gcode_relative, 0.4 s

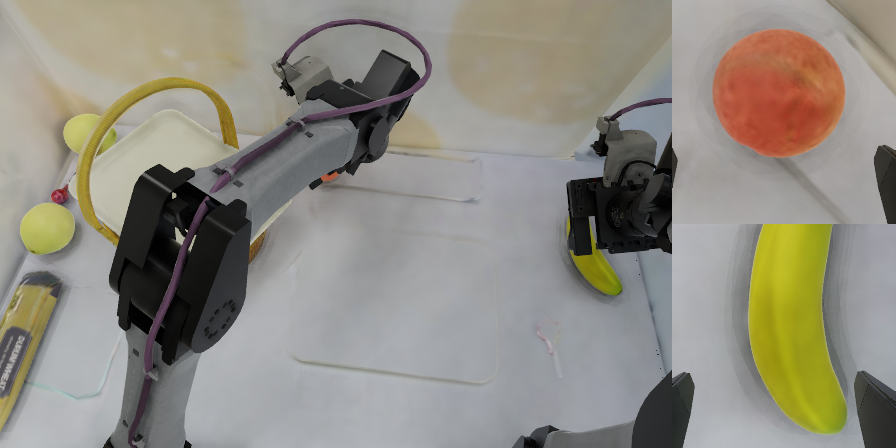R 321 -369 79, 49 -5 -87, 7 -99 10, 71. L 462 27 94, 61 37 -70, 61 -78 13, 86. Camera 5 1 700, 48 2 -88, 2 -100 -1

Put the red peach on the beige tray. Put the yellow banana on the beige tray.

T1 G91 G1 X13.2 Y-8.6 Z-35.2 A-0.2 B-0.1 C0.1 S71.8
T2 G91 G1 X20.6 Y7.5 Z-40.9 A-0.2 B0.0 C-0.2 S86.4
